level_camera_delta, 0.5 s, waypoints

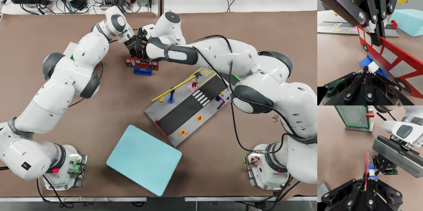R -91 918 607, -41 91 1, 13 5 99, 4. L -99 1017 650, 50 69 -53, -73 0 -69, 0. Camera 1045, -1 94 34, 100 1 0

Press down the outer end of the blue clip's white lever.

R501501496500500500496 L498505498500501501501
